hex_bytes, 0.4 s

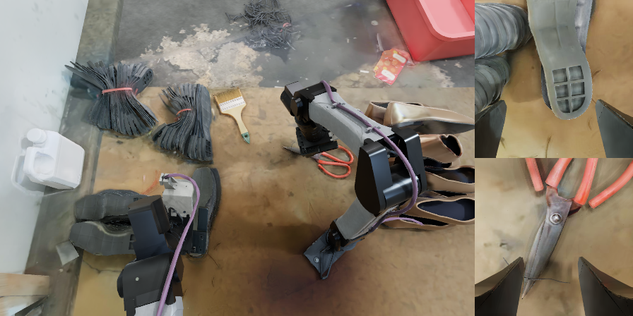R 220 767 297, 44 90 -4, 9 -9 -99, 47. L -128 660 43, 4 88 47, 100 -1 -8, 77. Camera 821, 0 95 33, 100 0 0

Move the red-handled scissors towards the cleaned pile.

8568418757AB8198E273F7FE8058098008008001DD
